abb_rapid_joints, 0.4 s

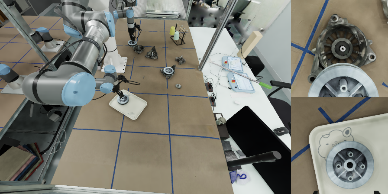R joints 2 -135 131 -43 90 39, 136 -507 105, 0 0 -100, 76 -66 0, 88. L joints -10 -90 -138 -87 -96 -108, 180 276 142, 0 0 -100, 40 -92 0, 63. Camera 406 -1131 1004, -2 57 -82, 100 5 1
T_ROB_R: MoveAbsJ [1.8,-134.6,131.0,-43.0,90.1,39.4], vmax, fine, tool0;
T_ROB_R: g_MoveTo 88.0;
T_ROB_L: MoveAbsJ [-9.5,-90.4,-137.7,-87.3,-95.7,-107.8], vmax, fine, tool0;
T_ROB_L: g_MoveTo 62.9;

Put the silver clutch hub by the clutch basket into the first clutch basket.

T_ROB_L: MoveAbsJ [-13.0,-90.2,-136.5,-88.5,-98.2,-105.3], vmax, fine, tool0;
T_ROB_L: g_MoveTo 22.9;
